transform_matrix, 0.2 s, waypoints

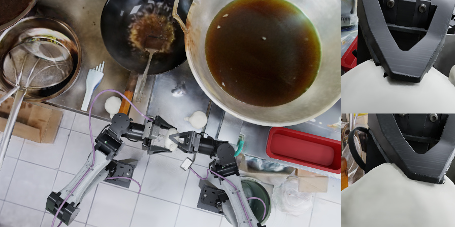R 185 25 329, -5 100 5, 7 -5 100, 74. L 180 31 331, 4 -100 -6, -97 -5 22, 74. Camera 140 18 1384, 12 3 -99, 26 -96 0
right matrix: -0.996 0.072 -0.048 0.185 -0.051 -0.047 0.998 0.025 0.069 0.996 0.051 0.329; gripper: 0.074
left matrix: 0.226 -0.973 0.041 0.180 -0.053 -0.054 -0.997 0.031 0.973 0.223 -0.064 0.331; gripper: 0.074

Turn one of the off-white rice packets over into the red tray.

right gripper: 0.072
